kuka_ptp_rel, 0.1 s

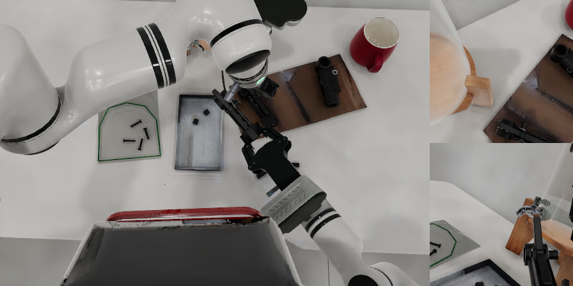R joints -9 99 -153 -87 71 -28 -67, 331 -92 105, 82 44 -37, 56 -76 34, 30. L joints -92 -114 130 50 -62 -71 -36, 409 -91 167, 27 -17 -95, -55 -84 -1, 45. Camera 105 -15 796, 29 0 -96, -1 -100 0

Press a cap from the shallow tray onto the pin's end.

R: PTP_REL {A1 0.23, A2 0.17, A3 -0.20, A4 0.60, A5 -0.30, A6 -0.71, A7 1.23}
R: GRIP(0.0)
L: PTP_REL {A1 0.08, A2 0.16, A3 -0.58, A4 0.73, A5 0.13, A6 -0.80, A7 -3.99}
L: GRIP(45.8)
